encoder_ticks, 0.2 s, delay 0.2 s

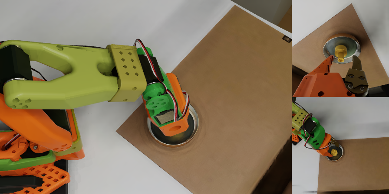R joints -11 -20 51 43 92, 176 40 32, 27 5 -96, -19 98 0, 35. Camera 119 -178 536, 3 45 -89, 100 -8 -1
1917,1818,2625,2538,3092,35

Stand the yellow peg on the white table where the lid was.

1905,1866,2653,2469,3091,22
